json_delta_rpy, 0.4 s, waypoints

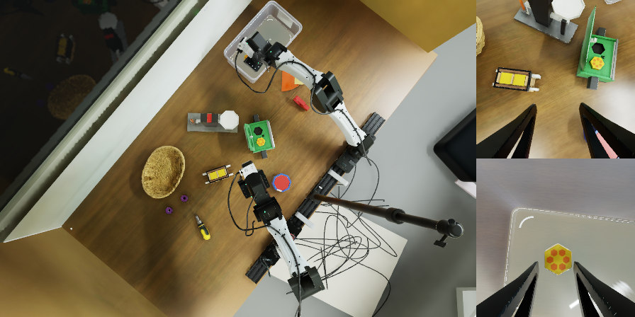R 601 -276 26, 42 3 -91, 8 -100 0, 47. L 288 123 147, 52 -23 -83, -40 -91 0, 57. Camera 314 157 1424, 4 -5 -100, -77 -64 0

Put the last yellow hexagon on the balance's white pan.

{"right": {"position": {"x": 8.0, "y": -2.1, "z": 47.7}, "rotation": {"roll": -0.1, "pitch": -4.7, "yaw": -0.1}, "grip": 0.51}, "left": {"position": {"x": 0.8, "y": -0.1, "z": 0.5}, "rotation": {"roll": 0.0, "pitch": -0.5, "yaw": -0.1}, "grip": 0.62}}
